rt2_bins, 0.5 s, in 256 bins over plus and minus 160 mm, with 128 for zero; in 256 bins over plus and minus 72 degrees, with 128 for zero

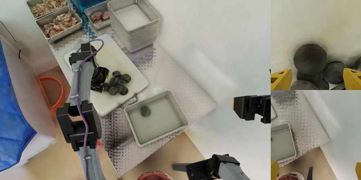R 176 -279 357, 63 -14 -76, -15 -99 5, 93. L 490 160 66, 10 -18 -98, 86 -47 18, 60. Camera 93 85 750, 43 -10 -90, -22 -97 0

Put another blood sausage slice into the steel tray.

0 128 128 128 128 128 128 0 127 128 120 128 130 128 86
